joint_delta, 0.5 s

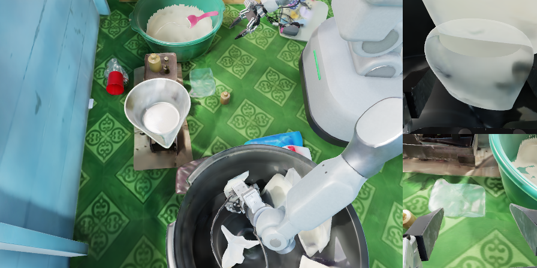R joints -41 25 -52 119 61 2 42, 381 -165 227, 73 24 -64, 31 -95 0, 72. L joints 27 -30 60 -33 -59 -24 59, 364 506 89, 24 -54 -81, -80 -58 15, 84. Camera 483 774 1015, 2 -47 -88, -100 -5 1

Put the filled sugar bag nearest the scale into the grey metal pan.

R500500500500500500500501 L453593500358527564480460
